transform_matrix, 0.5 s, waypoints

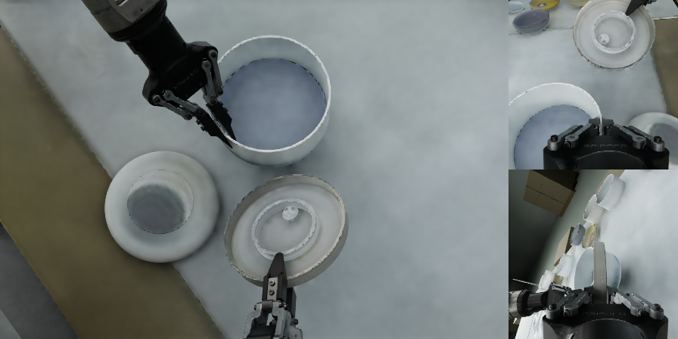R 319 -106 167, 65 67 -35, 4 -50 -87, 17. L 378 55 96, 9 -70 -71, -99 0 -12, 6. Camera 197 -210 958, 20 24 -95, 77 -63 0
right matrix: 0.757 0.043 0.652 0.319 -0.549 -0.499 0.671 -0.106 0.354 -0.865 -0.354 0.167; gripper: 0.017
left matrix: -0.085 -0.993 0.087 0.378 -0.716 0.001 -0.698 0.055 0.693 -0.122 -0.711 0.096; gripper: 0.006

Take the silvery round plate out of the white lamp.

right matrix: 0.758 0.043 0.651 0.318 -0.549 -0.498 0.672 -0.106 0.353 -0.866 -0.354 0.167; gripper: 0.000
left matrix: 0.035 -0.999 0.039 0.387 -0.710 -0.052 -0.702 0.055 0.703 -0.003 -0.711 0.072; gripper: 0.000
